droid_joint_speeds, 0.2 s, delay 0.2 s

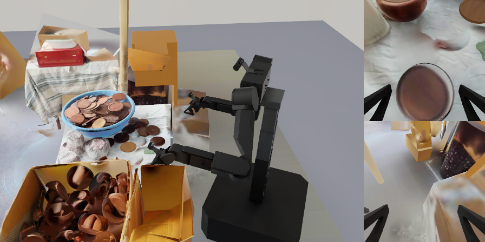R joints -5 9 -1 -85 0 -1 34, 603 -285 -116, 83 -12 -54, -4 -99 15, 99. L joints -17 -55 22 99 58 -1 -51, 485 527 42, 70 4 -71, 6 -100 0, 98. Torso joints 140. Base. Camera -150 1713 1229, 31 -77 -56, -93 -37 0

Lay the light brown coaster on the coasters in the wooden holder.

[0.00, 0.00, 0.00, 0.00, 0.00, 0.00, 0.00, 0.01, 0.50, -0.11, -0.36, 0.05, 0.02, 0.27, -0.12, 0.00, 0.000, 0.000, 0.000, 0.00]
